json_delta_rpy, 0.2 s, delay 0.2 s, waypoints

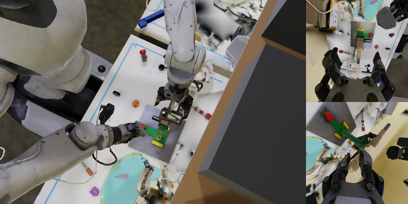R 384 -107 217, 50 51 -70, 31 65 69, 26. L 454 0 279, 7 -38 -92, -99 -11 -3, 99. Camera 508 -254 1199, -13 26 -96, 90 44 0

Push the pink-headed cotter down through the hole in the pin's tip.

{"right": {"position": {"x": -7.2, "y": -24.0, "z": -12.9}, "rotation": {"roll": -1.3, "pitch": 7.2, "yaw": -15.8}, "grip": 0.22}, "left": {"position": {"x": -0.2, "y": 13.2, "z": -3.1}, "rotation": {"roll": -16.8, "pitch": -1.7, "yaw": 3.4}, "grip": 0.83}}
